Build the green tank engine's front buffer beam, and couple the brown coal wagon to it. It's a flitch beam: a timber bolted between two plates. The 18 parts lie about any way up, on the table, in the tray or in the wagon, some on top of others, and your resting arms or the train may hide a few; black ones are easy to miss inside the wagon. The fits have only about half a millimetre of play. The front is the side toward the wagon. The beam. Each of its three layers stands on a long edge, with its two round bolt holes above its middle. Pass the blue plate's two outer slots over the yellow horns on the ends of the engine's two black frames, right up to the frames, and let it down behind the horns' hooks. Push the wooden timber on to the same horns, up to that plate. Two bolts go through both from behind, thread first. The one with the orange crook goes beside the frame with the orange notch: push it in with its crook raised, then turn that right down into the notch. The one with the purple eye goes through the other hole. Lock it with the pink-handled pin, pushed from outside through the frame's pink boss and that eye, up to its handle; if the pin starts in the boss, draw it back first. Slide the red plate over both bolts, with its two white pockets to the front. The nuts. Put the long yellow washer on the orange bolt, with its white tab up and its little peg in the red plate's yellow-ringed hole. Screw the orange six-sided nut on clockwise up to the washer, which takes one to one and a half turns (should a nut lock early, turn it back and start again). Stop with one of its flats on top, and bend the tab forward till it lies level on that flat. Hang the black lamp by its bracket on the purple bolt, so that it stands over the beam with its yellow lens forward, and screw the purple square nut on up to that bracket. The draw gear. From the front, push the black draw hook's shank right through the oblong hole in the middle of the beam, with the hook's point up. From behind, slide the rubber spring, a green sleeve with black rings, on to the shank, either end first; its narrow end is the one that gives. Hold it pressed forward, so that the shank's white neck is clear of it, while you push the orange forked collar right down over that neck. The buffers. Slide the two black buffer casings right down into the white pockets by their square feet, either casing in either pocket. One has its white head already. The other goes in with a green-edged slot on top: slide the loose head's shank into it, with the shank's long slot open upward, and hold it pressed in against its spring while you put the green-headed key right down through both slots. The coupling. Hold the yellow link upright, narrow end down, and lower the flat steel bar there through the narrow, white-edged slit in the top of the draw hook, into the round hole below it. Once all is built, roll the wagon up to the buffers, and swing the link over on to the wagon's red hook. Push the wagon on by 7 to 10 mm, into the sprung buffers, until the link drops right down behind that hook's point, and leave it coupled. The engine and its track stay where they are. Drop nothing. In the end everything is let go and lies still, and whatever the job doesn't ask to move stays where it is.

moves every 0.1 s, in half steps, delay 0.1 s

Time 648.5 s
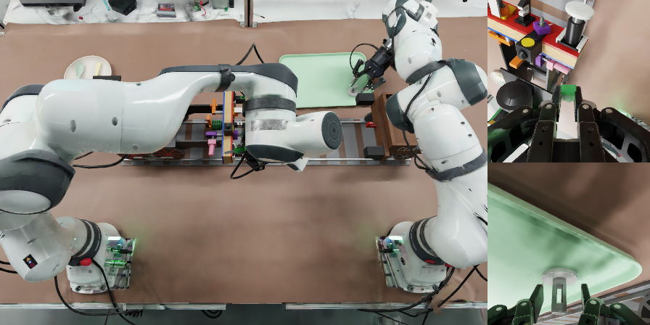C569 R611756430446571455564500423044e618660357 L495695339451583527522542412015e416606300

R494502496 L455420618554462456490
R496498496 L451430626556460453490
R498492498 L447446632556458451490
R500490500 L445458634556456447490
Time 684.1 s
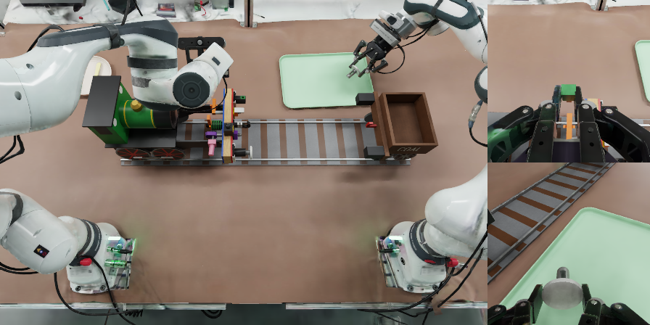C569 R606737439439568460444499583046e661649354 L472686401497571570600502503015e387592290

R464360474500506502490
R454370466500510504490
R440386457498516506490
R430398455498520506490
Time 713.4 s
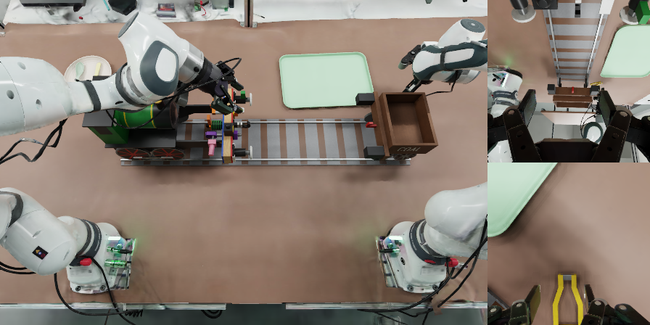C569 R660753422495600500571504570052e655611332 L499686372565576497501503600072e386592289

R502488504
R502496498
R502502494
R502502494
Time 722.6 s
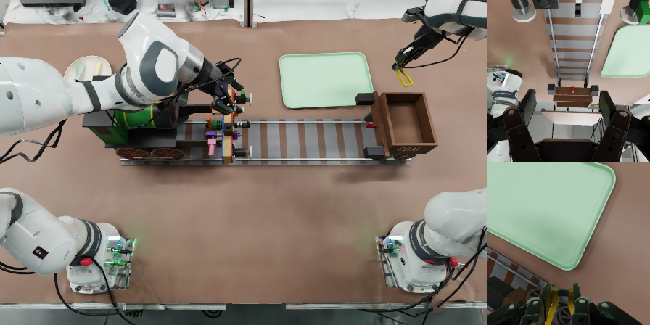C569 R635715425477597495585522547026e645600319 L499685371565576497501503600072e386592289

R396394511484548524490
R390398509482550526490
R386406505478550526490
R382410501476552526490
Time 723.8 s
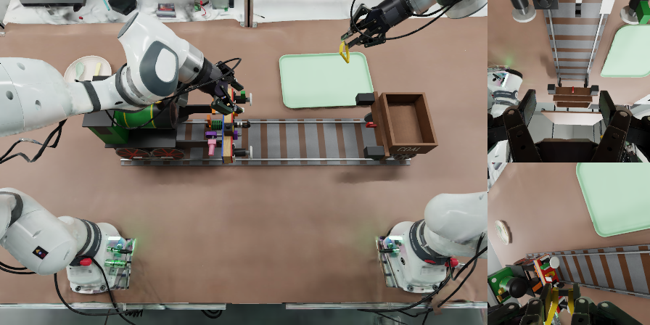C569 R572676416429570492569565469025e636595307 L499685371565576497501503600072e386592289

R368508451450546528490
R370516449448544528490
R376528445446542528490
R381536443444538527490
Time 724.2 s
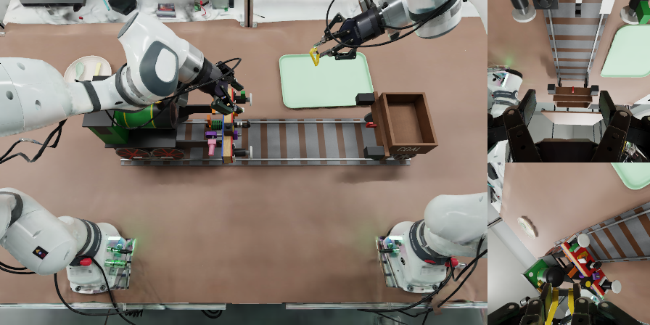C569 R552675408418556490551566445025e634594306 L499685371565576497501503600072e386592289

R387544441442536527490
R391552441442532529490
R397562443440528529490
R400572445438524529490
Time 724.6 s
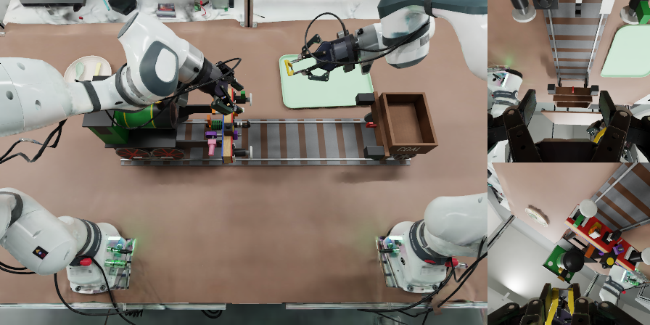C569 R532680395407535492527553420025e631594306 L499685371565576497501503600072e386592289

R406584449438520531490e485536580
R410592451438518531490e483546598
R416598451442514531490
R422602453446510530490
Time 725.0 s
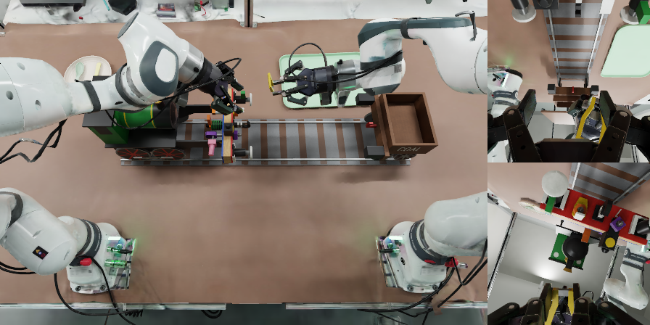C569 R518690384402517495511531405025e629597313 L499685371565576497501503600072e386592289

R432594463452508528490
R436588473458506524490
R430572487470504516490
R420556499482502510490
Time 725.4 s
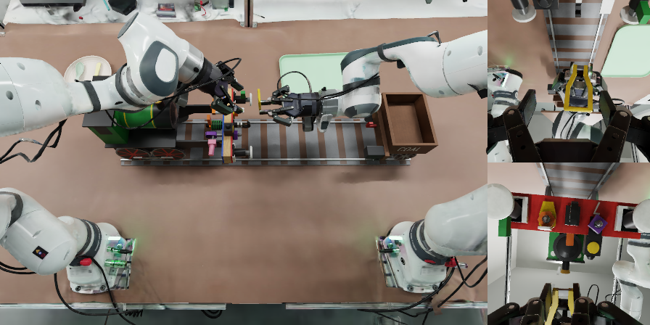C569 R510702375400503497504510401025e627605325 L499685371565576497501503600072e386592289

R432534511490502506490
R448522516494500502490
R468518516
R480520516
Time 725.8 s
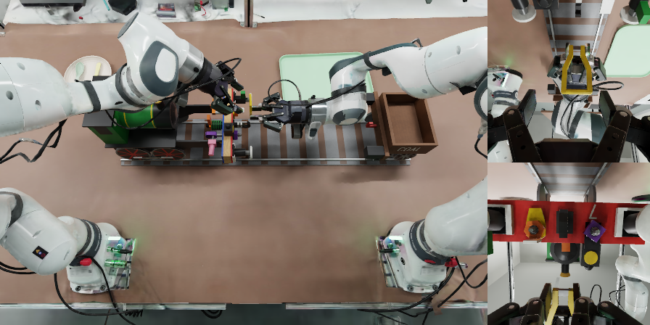C569 R503705374400498497503506400025e625610332 L499685371565576497501503600072e386592289

R484520514496500496490
R484522512494500496490
R484522512494500496490
R484522512494500496490
R484522512494500496490
R484522512494500496490
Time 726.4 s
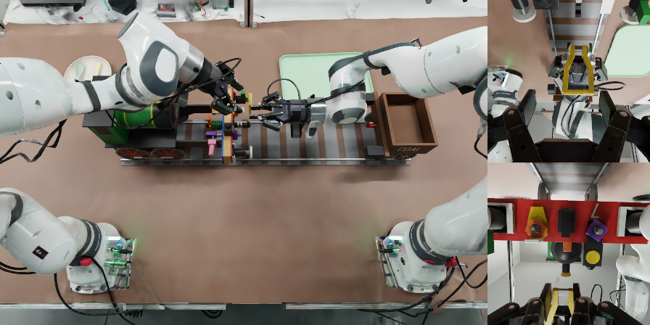C569 R503705375400498497503506400025e625610332 L499685371565576497501503600072e386592289

R484520510494500498490
R486516506
R490510504
R496506504
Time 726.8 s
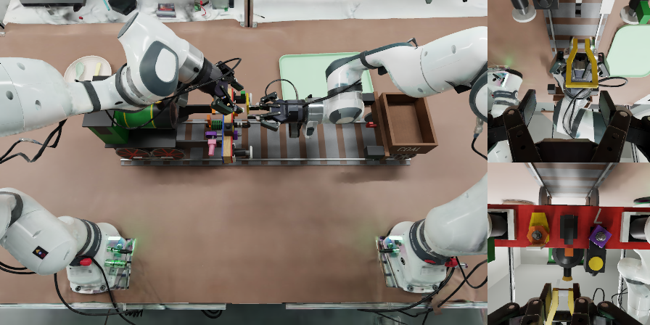C569 R501707376400499498502505400025e625612334 L499685371565576497501503600072e386592289

R500504502
R500502502
hold
hold
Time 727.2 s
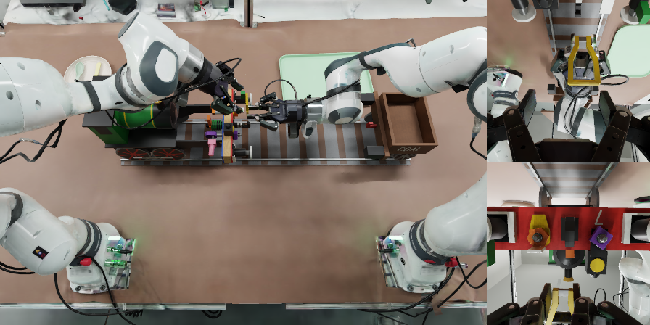C569 R501708376400499498502504400025e625613335 L499685371565576497501503600072e386592289

hold
L500504512500498506500
L498508524502494510500
L502516530504494512500
L508520534504494510500
L514528530504494508500
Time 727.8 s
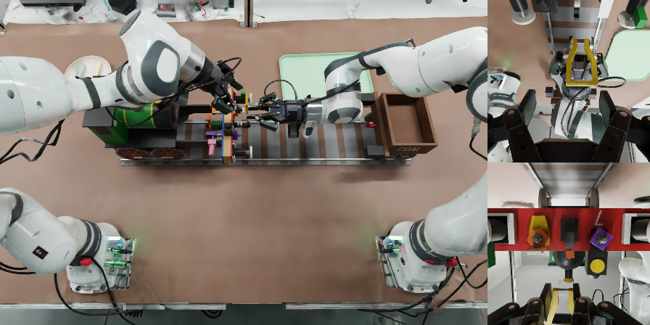C569 R501708376400500498502504400025e624613335 L498686373562578498499504600072e386592289

L520534524504496506500
L524536518504498504500
L526534514506500504500
L520524512
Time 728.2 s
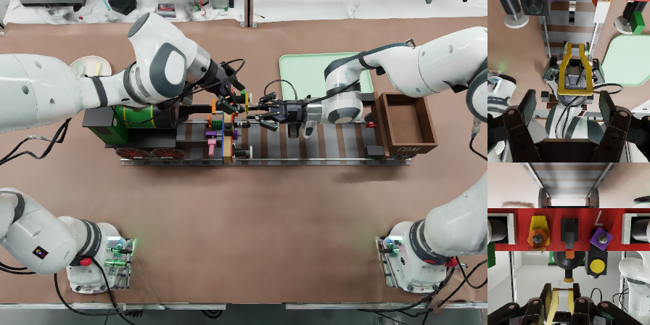C569 R501708376400500498502504400025e624613335 L500690375561579498497504600072e389593292

L516514512
L510506512
L506500512
L504500510
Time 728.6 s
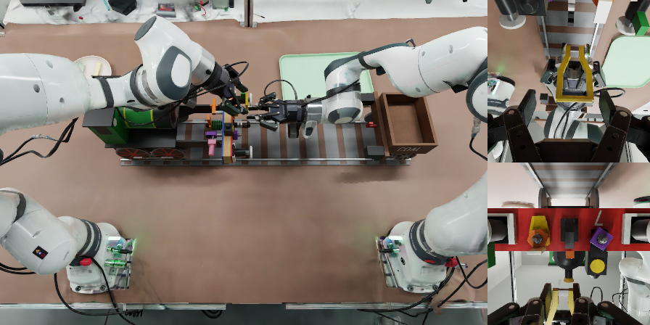C569 R501708376400500498502504400025e624613335 L502693375560580498497504600072e391593294

L502502510
L502502508
L502502508
L502502508
L502502508
L502502508
L502502508
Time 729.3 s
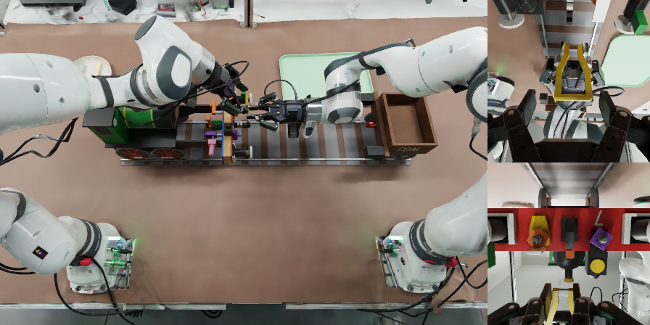C569 R501708376400500498502504400025e624613335 L502692375560580499498503600072e391593295

L502504504
L502504504
L502502502
L500502502
